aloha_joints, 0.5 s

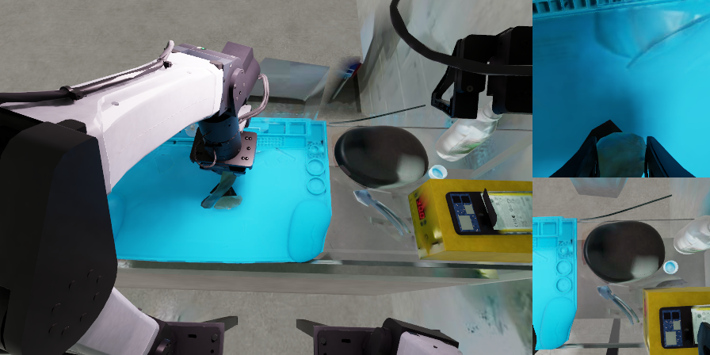R joints -13 77 98 -84 -7 -11, 275 -225 303, 46 1 -89, -1 -100 -2, 98. L joints -18 104 71 -58 0 -12, 305 82 51, 0 1 -100, -10 -99 -1, 31. Camera 64 5 550, 41 1 -91, 3 -100 0
[-0.313, 1.814, 1.247, -1.010, -0.007, -0.213, 0.32, -0.235, 1.345, 1.709, -1.466, -0.121, -0.190, 1.00]

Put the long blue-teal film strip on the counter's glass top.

[-0.084, 1.846, 1.291, -1.023, -0.006, -0.071, 0.26, -0.235, 1.345, 1.709, -1.466, -0.121, -0.190, 1.00]
